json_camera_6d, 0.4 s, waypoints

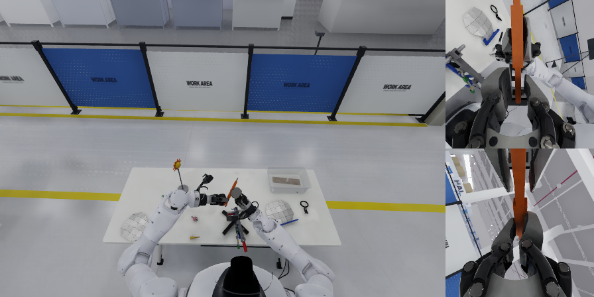R 51 219 1064, -68 -73 -5, 39 -30 -87, 14. L 18 256 1037, 92 9 39, 40 -27 -87, 17. Camera 1323, 0 -70 -71
{"right": {"position": [0.051, 0.219, 1.064], "rotation": [-0.624, 0.613, -0.485, 0.385, -0.298, -0.873], "gripper": 0.014}, "left": {"position": [0.018, 0.256, 1.037], "rotation": [-0.024, -0.958, 0.287, 0.402, -0.272, -0.874], "gripper": 0.017}}

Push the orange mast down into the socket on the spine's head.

{"right": {"position": [0.053, 0.220, 1.066], "rotation": [-0.627, 0.606, -0.489, 0.386, -0.303, -0.871], "gripper": 0.000}, "left": {"position": [-0.021, 0.253, 1.022], "rotation": [-0.022, -0.958, 0.285, 0.406, -0.269, -0.873], "gripper": 0.017}}
